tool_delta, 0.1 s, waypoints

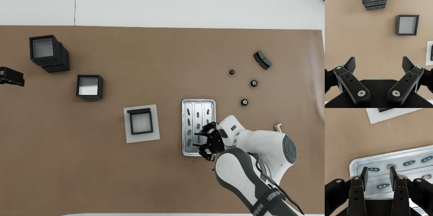R 156 809 0, -51 86 7, 19 4 98, 39. L -414 571 155, 1 100 3, 100 -1 0, 88. Camera 886, 3 99 15, 100 -3 0

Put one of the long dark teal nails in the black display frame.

R504502512500503494499
